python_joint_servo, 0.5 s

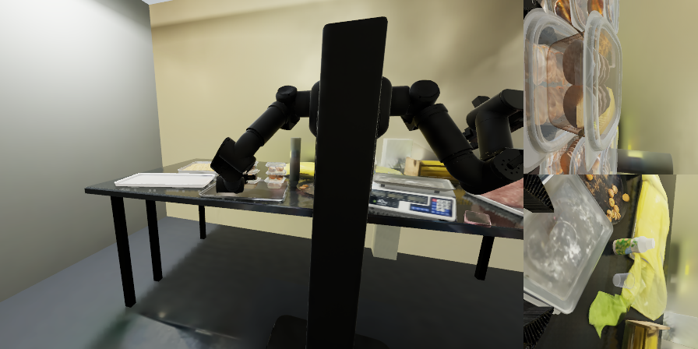R joints 26 -24 -73 -151 -9 74 86, 269 -440 287, 75 33 -57, 38 -92 -3, 105. L joints 47 22 28 -99 39 -24 -18, 302 532 92, 99 11 -9, 11 -99 0, 95. Camera -950 10 391, 93 32 -21, 32 -95 1
right.servo_j([0.452, -0.423, -1.279, -2.633, -0.150, 1.291, 1.493])
right.gripper.move(0.105)
left.servo_j([0.818, 0.387, 0.496, -1.730, 0.685, -0.422, -0.314])
left.gripper.move(0.095)

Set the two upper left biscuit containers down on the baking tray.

left.servo_j([0.954, 0.277, 0.495, -1.751, 0.667, -0.552, -0.393])
left.gripper.move(0.084)
